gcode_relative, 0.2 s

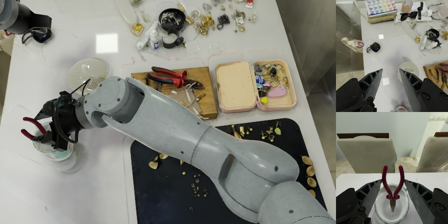R 417 283 119, 3 89 -46, 100 -4 0, 49. L 649 276 190, 42 -8 -91, -20 -98 0, 39. Camera 99 -6 830, 43 -4 -90, -8 -100 0

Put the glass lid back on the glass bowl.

T1 G91 G1 X-0.4 Y0.4 Z-4.7 A0.0 B0.0 C0.0 S7.3
T2 G91 G1 X-0.2 Y0.1 Z-0.5 A0.0 B0.0 C0.0 S40.2
